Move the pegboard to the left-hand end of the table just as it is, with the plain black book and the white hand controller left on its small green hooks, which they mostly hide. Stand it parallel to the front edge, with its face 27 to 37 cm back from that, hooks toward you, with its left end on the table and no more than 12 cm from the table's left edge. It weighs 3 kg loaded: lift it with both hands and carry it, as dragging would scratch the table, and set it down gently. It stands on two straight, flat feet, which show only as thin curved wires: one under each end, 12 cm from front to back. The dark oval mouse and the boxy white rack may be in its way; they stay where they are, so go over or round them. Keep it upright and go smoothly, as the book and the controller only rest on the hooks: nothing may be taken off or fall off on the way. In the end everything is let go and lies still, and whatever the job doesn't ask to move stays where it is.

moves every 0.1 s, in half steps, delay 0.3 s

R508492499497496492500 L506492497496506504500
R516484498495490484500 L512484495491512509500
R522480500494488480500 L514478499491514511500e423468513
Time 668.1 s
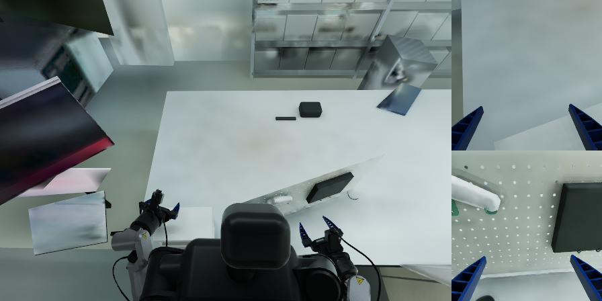C555 R583762338476527593597499525102e573720215 L425765365523559577596502470103e423754257

R516486500497492486500 L510484501495510507500e430462499
R514486501495492486500 L511488493493510507500
R516484500495490484500 L515484493491512509500
R520480504494490482500 L518478496493514511500e432454521
R516486502495492486500 L514482497495510507500e433448510
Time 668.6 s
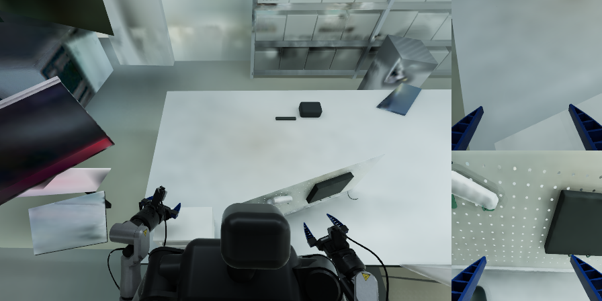C555 R587758338473535590594488533102e580715215 L428762363526567570592505462103e410748260

R515486505495492486500 L513488491493510507500
R516484504495492486500 L517484492493512507500
R519482506495492484500 L520478494493512509500e443444532
R519484506495492484500 L520478494493512509500e439430530
R511490505497494490500 L512490495495510507500
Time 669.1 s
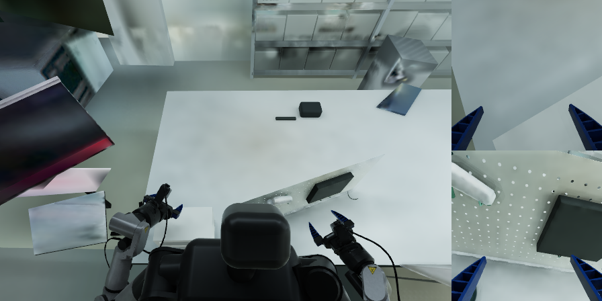C555 R592754339471542586589478540102e589709217 L432757362528573563587508452103e397739265

R511492505495494490500 L512488497494506505500
R515490507495494488500 L518484494494508505500e462442526
R519486508495492486500 L520480494495510507500e458426524
R519486508493492489500 L517484490493510509500
R519488508495494488500 L520482494495510507500
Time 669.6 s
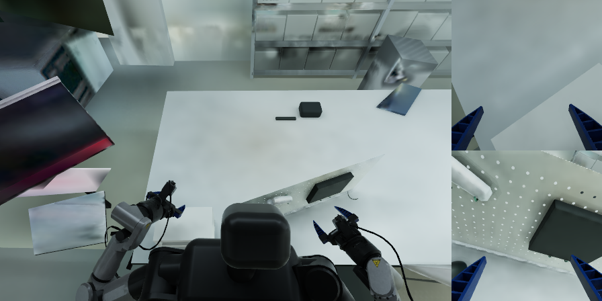C555 R595751341471549583583470547102e596703220 L437752361529577557583509445103e388727272

R517488508495494488500 L520482494494510505500e477432528
R517488510495494488500 L520482494494508505500e474418525
R519486512495494486500 L515484493493508507500
R519488510495494488500 L520482494495508507500
R517488510495492488500 L520482496494508505500
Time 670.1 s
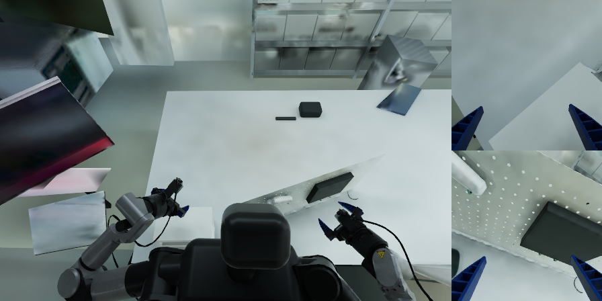C555 R599747343472555578577464553102e603697224 L442748358529582549578510438103e381711279

R511492509495496492500 L512488497496506502500e493436511
R511490511495496492500 L512488499498504502500e495430509
R517490512495494490500 L515490493494506505500
R519488514495494488500 L522484494494508505500
R517486514495494488500 L522482496496506504500
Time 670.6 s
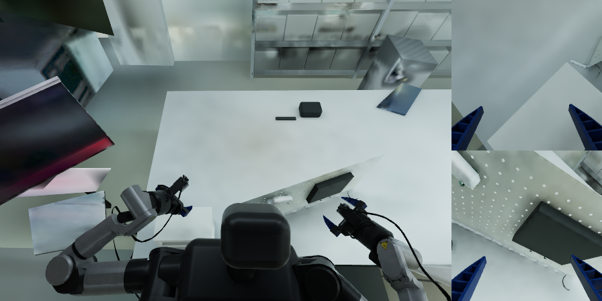C555 R603745346473561574571460559102e609692229 L446744357530585544573509433103e378696285

R517486514495494488500 L522482496496506504500
R515492511495496492500 L514490497
R513492511495496492500 L512490499498504502500
R515490515495494490500 L520488496496506502500
R520488518495492488500 L522484496496506504500
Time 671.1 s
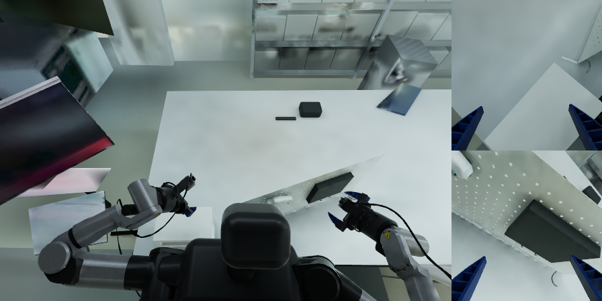C555 R607742349475567570563457564102e613688235 L451740355529587539569509428103e380680290

R520486518493494489500 L522484496496506504500
R518484520493494489500 L520484496496506504500
R511490513497496492500 L510490499
R513494513497496492500 L514492499498504502500
R516492517493494491500 L522490496
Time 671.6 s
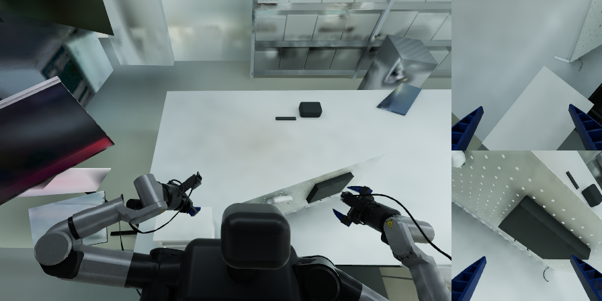C555 R611739353477573565556455570102e617683242 L457737354529590534565507424103e385665292

R518486520493492489500 L522488498498504502500
R518486522495492488500 L524488496496506502500
R518488522495492490500 L524486498496506502500
R511492513497496494500 L516490498
R509490515495496494500 L516492498498504502500
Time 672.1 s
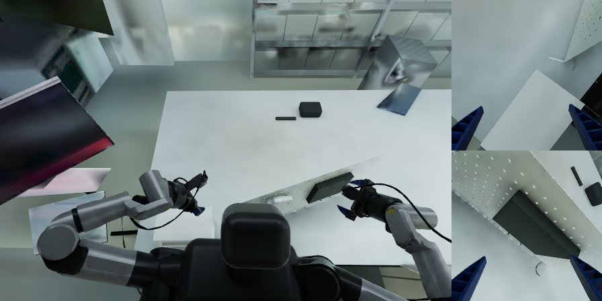C555 R615737357480578560548455575102e620679249 L463734353529591530561506421103e392653293

R514490517493494491500 L524492498498506502500
R516486525495492488500 L526488500498506502500
R518488522495492488500 L526488498
R518488522493492491500 L526488498498504502500
R511492515495496494500 L518494498
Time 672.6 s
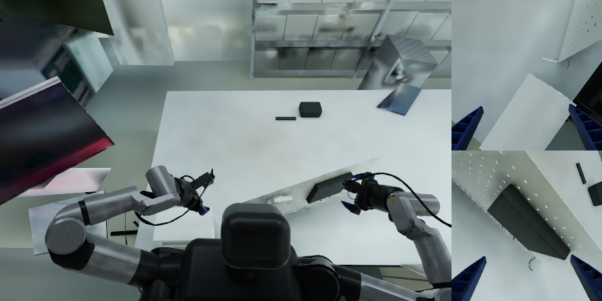C555 R619735361483582555540455580102e622676257 L468731352529592527558506419103e399646295

R509492515495496494500 L518494500498504500500
R512492517493494491500 L524492498498504500500
R514488523495492490500 L528490499498504500500
R514490523495492490500 L528492497498506500500
R516490523493494491500 L528492497498506500500
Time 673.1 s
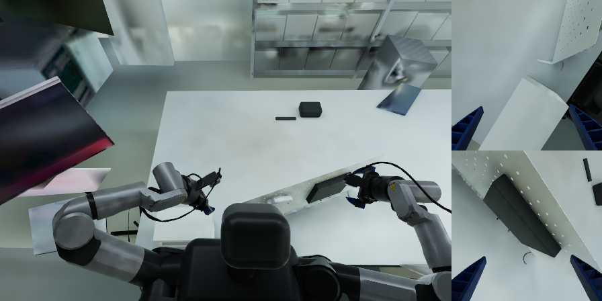C555 R622733366486586549533457584102e623672266 L474729351529593524555505417103e404642298

R509494515495496492500 L518494498
R509494515495494494500 L520494500500504500500
R512494517493492493500 L526494500
R512492521493494491500 L530494499498504502500
R512494519493492491500 L528494499498504502500
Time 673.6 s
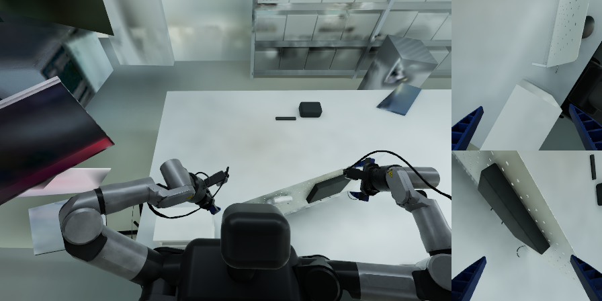C555 R626731370490589544524459588102e623669275 L479727350529593522552503415103e410639300

R514494521493492491500 L528494499498506500500
R509496513495496494500 L518496500
R507496511495496494500 L518498500
R511496515493494493500 L524498500500504500500
R512496519491492491500 L530496499498506500500
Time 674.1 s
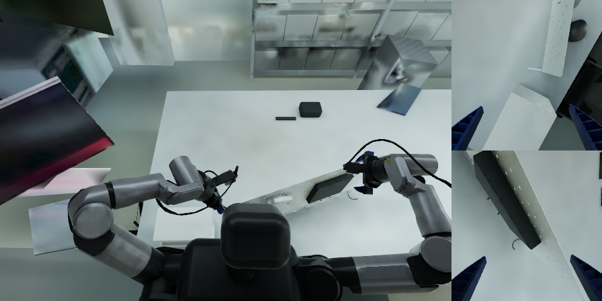C555 R628729375494592538516463592102e622666284 L486726350530593519549503413103e415636303

R512498517491492491500 L530496499
R512498517493492493500 L530496499498504502500
R507498511496496496500 L520498500
R507500509493496495500 L518500500500504500500
R509500511491492493500 L524500500
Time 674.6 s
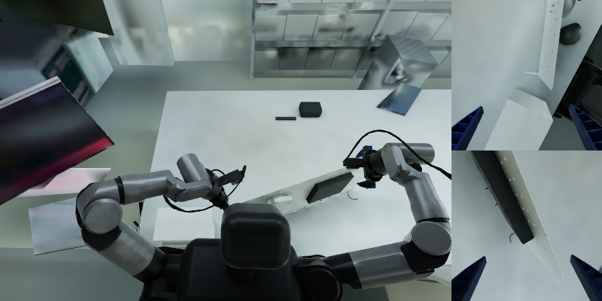C555 R631728379499595532506468594102e619664292 L493725350530594517546502411103e420635306

R509500515491492491500 L530498501500504500500
R511500515493494491500 L532498501500504500500
R511498513493492491500 L530500501498504498500
R509500507493496495500 L520500500
R507502507493496495500 L520500500500502500500
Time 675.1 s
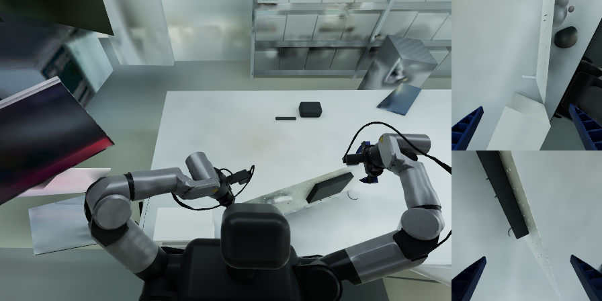C555 R633727383503596527498473596102e616662300 L499725350530594516543502410103e426634308

R507502509493492493500 L528500501500504500500
R507500513491492493500 L532500503e518506520
R509500511491492493500 L530502503500504500500e516508523
R509500511493492493500 L528502501498506500500
R507502507495496494500e482490520 L518502500
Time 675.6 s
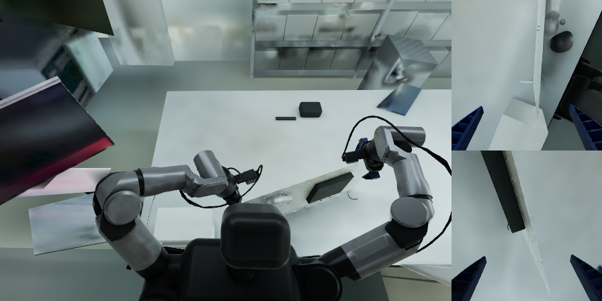C555 R635727385508597521490479597102e612662307 L505724351531594515541501409103e431634311

R505502506493496495500e478490522 L520502500500502498500
R509498507493492491500 L524504500500504500500
R505498510493492493500 L526504502
R507502507493494493500 L524504502500504500500
R507502505495494494500 L522502502e510510519
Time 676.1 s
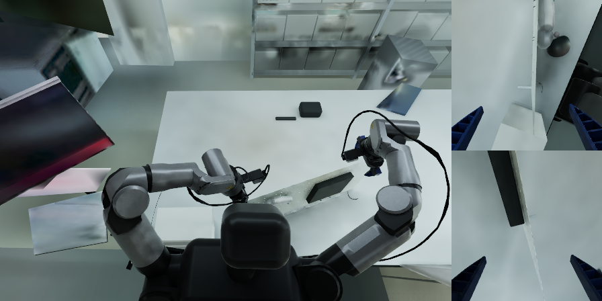C555 R637726388512598517483485597102e607661314 L511725351531594514538501407103e435635315

R505502506495494494500 L522502502e508512519
R504502504496496496500 L518502500498502498500
R502502504496496496500 L514504501
R504502502496498496500e481494516 L512504501
R502502502496496496500e481494514 L514502501500502500500
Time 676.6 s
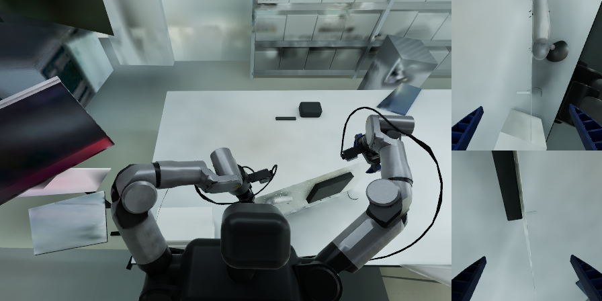C555 R638726390516598513476491597102e603661319 L517726351532594513536500407103e439637318

R510498501495496492500 L514502503
R504500504 L512502501
R500502502498498498500 L512502499500502500500e500512516
R502502500498498498500 L512502501e498514516
R500502502498496496500 L510502501
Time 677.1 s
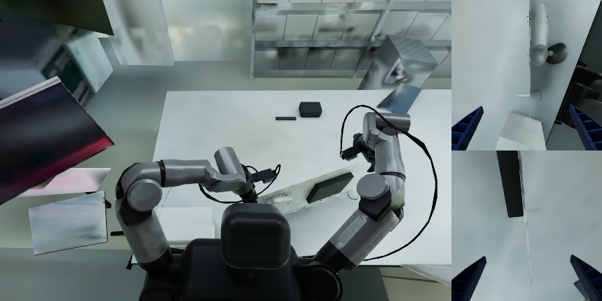C555 R638727391518598511473494596102e600661322 L519726352532594512535500406103e441638320

L508502501500502498500
R502500502498498498500 L508502499
R502500502496496496500e483500514 L510502501
R502502502 L512502501
R506498501498498496500 L512502501
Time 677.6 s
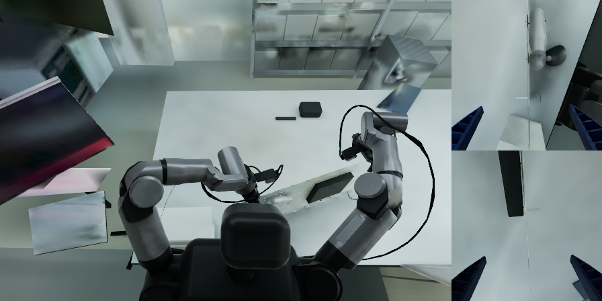C555 R638727391520597510471496596102e599662323 L521727352533594512534500406103e441639322

R504500502498498496500 L510500501500502500500e502512516
R502502500 L510500501e500514516
R502502500 L508502499
L504502500
hold
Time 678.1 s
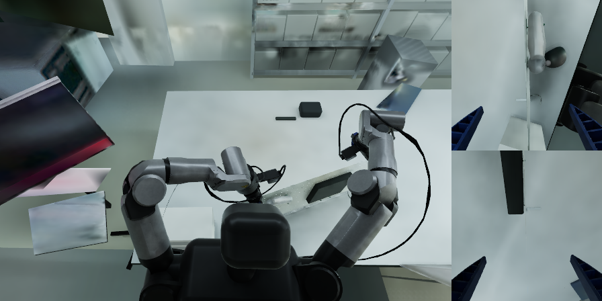C555 R638727392522597508468499595102e596662325 L524727353533594512533500406103e443640324

hold
hold
R500512500500498500460 L502512500500502500460
R500524500500498500460 L500524500500502500460
R502528500500500500460 L498530500500500500460
R502526500500500500460 L496528500498498500463
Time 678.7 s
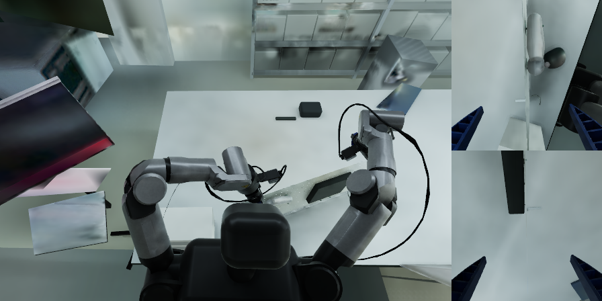C555 R638728392522597508468499595089e596663326 L525728353533594512532500405088e443641325

R502524498500500500473 L498526500498500500475
R502522498500500500488 L498524500500500500491e498516516
R502518500 L498520498e498516516
R502516500 L500516496
R502516500 L500514500
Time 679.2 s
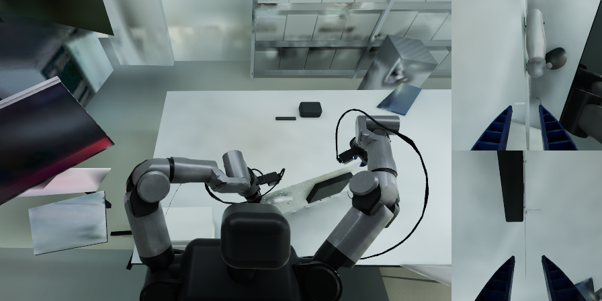C555 R638734392522597508467499594032e598663325 L524734353533594512533500405032e444643327

R502516500e494498505 L500516500
R502514498e494498505 L498516500
R504508498 L496514500
R500508502 L498514500e495514513
R502508502 L498512498e495516515
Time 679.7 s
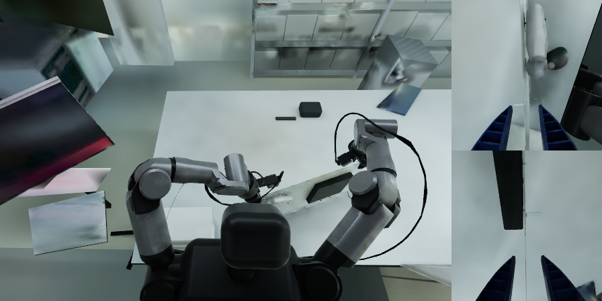C555 R639739392522597508467500594032e598664325 L525738353534593512532500405032e444646329

R502510500 L500510496
R500508500 L498508500
R500508500 L498508500
R502508500 L498510500
R502510500 L498512500
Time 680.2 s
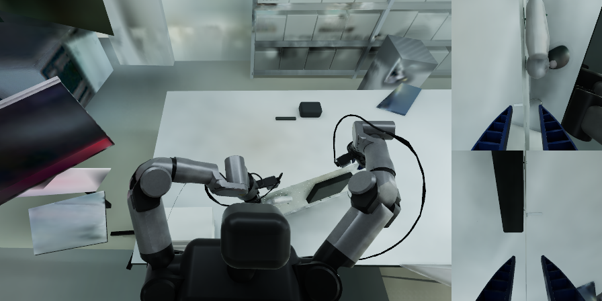C555 R638741392522597508467500594032e598664325 L525740353534594512532500405032e444648331

R502510500 L498512498e497516512
R502510500 L498512498e495518515
R502508500 L500510498
R502508500 L500508500
R502506500 L500506500
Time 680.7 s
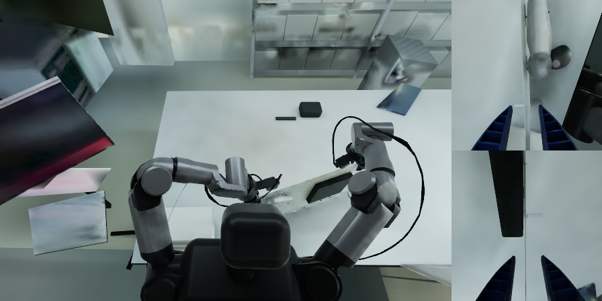C555 R638743392522597508467500594032e598665325 L524743353533594512532500405032e444649332

R500504500
hold
hold
hold
R502500500500502500469 L498500498500500502469
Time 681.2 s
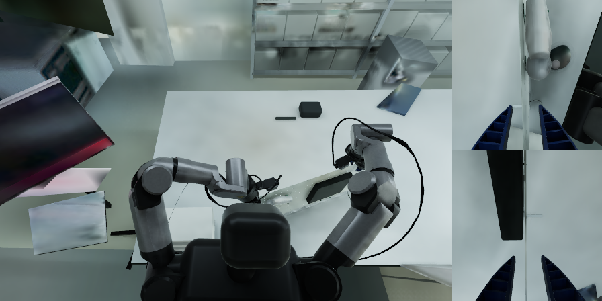C555 R638744392522597508467500594032e598665325 L525744353534593512532500405032e443650333

R502500500500502500469 L500500498500500500469
R500500500500500500482 L500500500500500500484
hold
hold
hold
R498496502 L500496500
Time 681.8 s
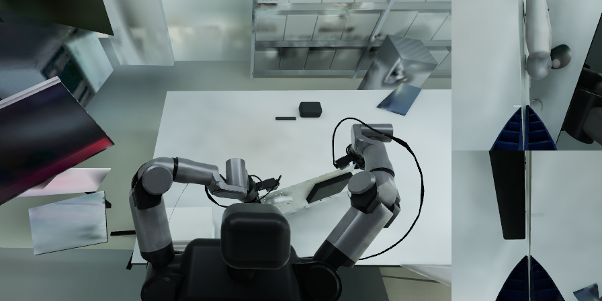C555 R639744391522597508468500595002e598665325 L524744353533594512532500405002e444650333

R498492502 L500492500
R498488502 L500488500
R498486502 L500486500
R502482504 L504482500
R505480506 L506480501e490506503
R505476506 L506478503e488508505
R507472507 L507478507
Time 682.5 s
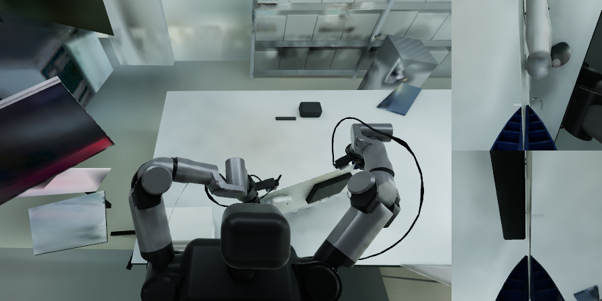C555 R638744391521597506467501594002e598665325 L523744352532594510533499405001e443650333

R507468509 L509472507
R507466507 L509470505
R505464510 L507466505
R505462510 L507464507
R507470509 L509472507
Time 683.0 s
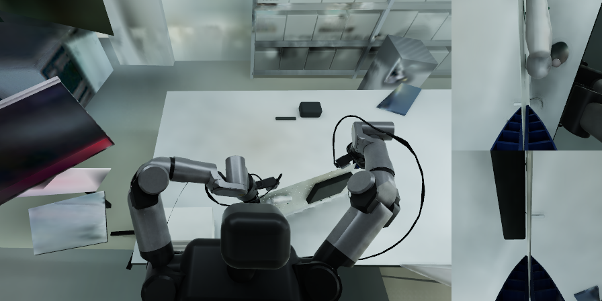C555 R638741390521598506467502595002e598664325 L523740352532594510532499405001e442651333

R507478509 L509482507
R505484510 L507486505
R505486508 L507488505
R507486507 L507488505
R505486508 L506488503
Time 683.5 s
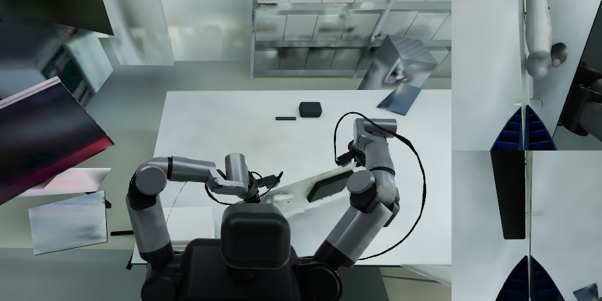C555 R638738391521598506467501595002e597664325 L523738352532594510532499405001e441650333

R505488506 L506492503
R502492504 L504496502
R502496504 L502498502
L502498500
hold
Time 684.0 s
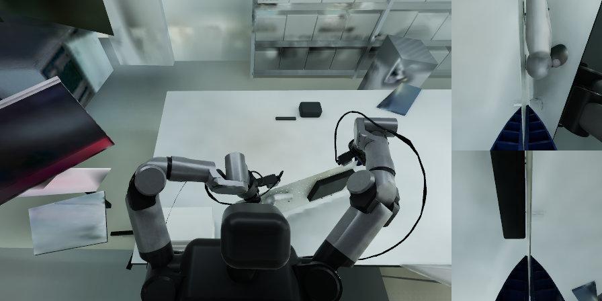C555 R638736391522597507467501594002e597663325 L524736352532594511532500405001e441650332

hold
hold
R502500498500504500499 L497500510500504500500
R501500494500508500499 L494500523500506500500
R501500494500510500499 L491500529498506500500
R501500492500508500499 L491502527498508500500
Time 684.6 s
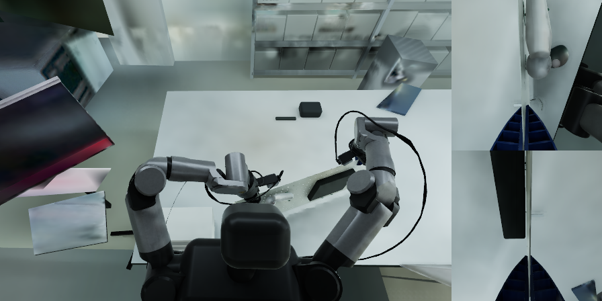C555 R639736392522597507468500595002e597663325 L524736353533594511531500405002e440650333

R502498496 L495502515
R500498496500504500499 L495502515498502500500
R497498494500508500499 L492502521500506500500
R497498494500508500499 L491502527500508500500
R497498494498508500499 L491502527498508500500
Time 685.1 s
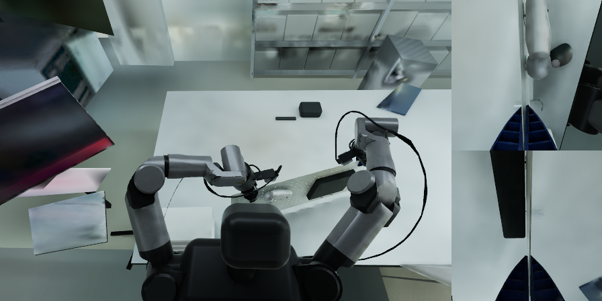C555 R639736390523597506474500597002e597663325 L522736359534594509525500403002e439654335

R497500494 L493502515
R497500494500506500499 L493504513498502500500
R495502492500508500499 L490504519498506502500
R493498495500508500499e490488501 L488502525498506502500
R493498495500506500499e488490503 L490502525498506500500
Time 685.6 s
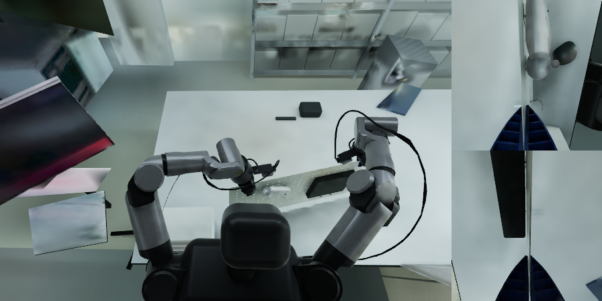C555 R639736389523597504480500598002e597663325 L521736365534594507520500402002e437657337

R497496494 L495504511e497518510
R495498494498504500499 L493506511498504500500
R489498495500508500499 L488504517498506500500
R487498495500508500499 L484504522498506502500
R487498495498506500499 L486504519498506502500
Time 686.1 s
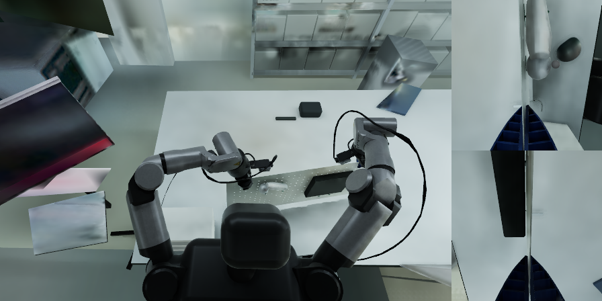C555 R638736388523597503485500599002e596661325 L519735371535594505514500401001e437660339

R485498493498506500499 L486504517498506500500
R483500492500506500499 L482506518498506500500
R479500492500506500499 L480504518498506502500
R479498494498506500499e486486501 L479502516498506500500
R480496496498506500499 L479504514498506500500
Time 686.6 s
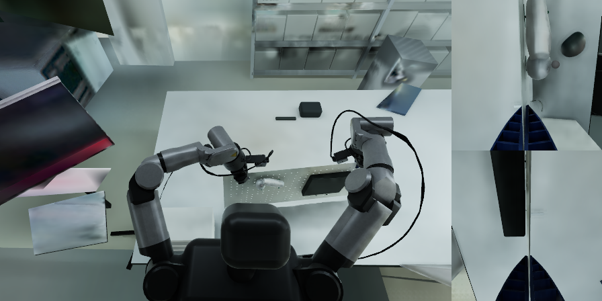C555 R635736387524597502492500600002e595659325 L514735377535594504508501400001e436663340

R477498494 L477504512
R477498494500504500499 L475504512498504502500
R475498492498504500499 L475504512498506502500
R485498495 L486504505
R484498496498502500499 L482504504
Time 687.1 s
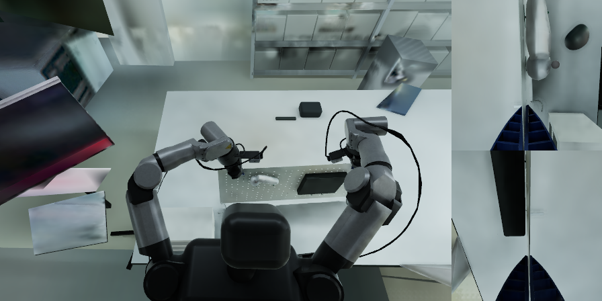C555 R630736386523597501496500600002e593656324 L509735382535594502504501400001e434665341

R475498492498504500499 L476504504496504500500
R469498493498504500499 L471504509
R471498495 L473504507498504500500
R484498496 L484504502
R482498496500502498499e482486500 L482504500
